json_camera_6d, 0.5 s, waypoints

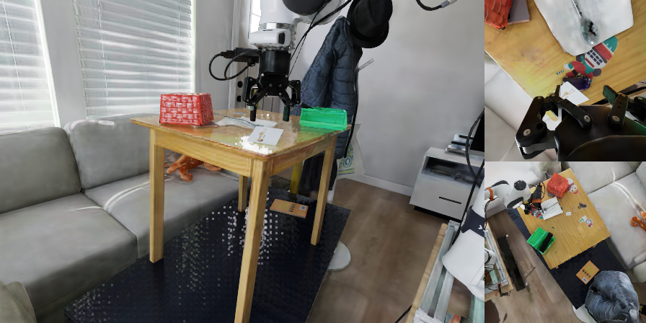R 69 -102 654, -6 95 30, 94 -5 34, 88. Camera 146, 7 -95 -32
{"arm": {"position": [0.069, -0.102, 0.654], "rotation": [-0.339, -0.302, 0.891, 0.939, -0.050, 0.340], "gripper": 0.088}}

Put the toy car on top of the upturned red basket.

{"arm": {"position": [0.056, -0.069, 0.671], "rotation": [-0.335, -0.317, 0.887, 0.940, -0.044, 0.339], "gripper": 0.088}}
